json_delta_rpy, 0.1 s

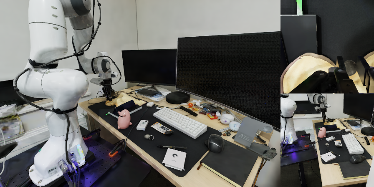R 442 233 83, 2 0 -100, 16 99 0, 22. Camera -214 -557 488, 75 56 -35, 59 -81 -4

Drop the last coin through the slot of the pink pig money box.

{"arm": {"position": {"x": 0.4, "y": 0.1, "z": -0.3}, "grip": 0.19}}
